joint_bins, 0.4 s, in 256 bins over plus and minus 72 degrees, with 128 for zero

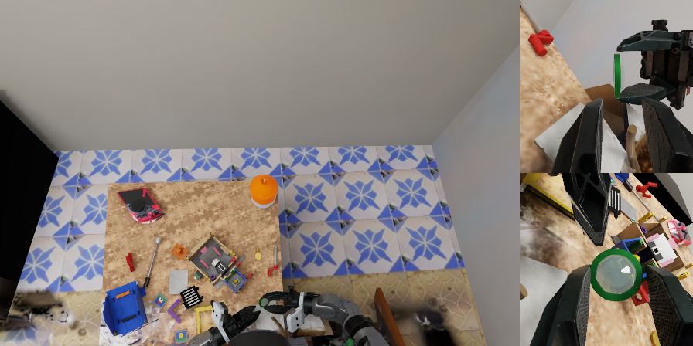R joints -21 -46 45 19 -12 -55 19, 188 -28 78, 12 96 -27, 73 10 67, 33. L joints 13 36 -34 -12 -52 -2 -29, 169 8 79, 53 -84 -11, -57 -46 68, 23. Camera 73 13 1146, 44 -3 -90, -3 -100 2

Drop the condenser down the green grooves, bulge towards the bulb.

128 128 128 128 128 128 128 0 127 127 128 128 128 129 129 72
